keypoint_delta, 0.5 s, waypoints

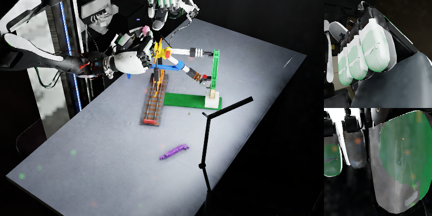R -53 682 1052, 39 -80 46, -81 -6 58, 13, tips 34 91 71, 35 53 75, 22 75 8, 38 73 -4, 53 71 -16. L -27 661 1086, -62 39 -68, -21 -92 -33, 45, tips 25 -108 80, 26 -38 83, 19 -74 16, 36 -73 4, 52 -73 -7. Camera 1044, 0 70 71, 100 0 0

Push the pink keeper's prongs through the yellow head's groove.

R500500500491499507509501493t500500500i500500500 L473519466501494495503506500t500501500i500499500
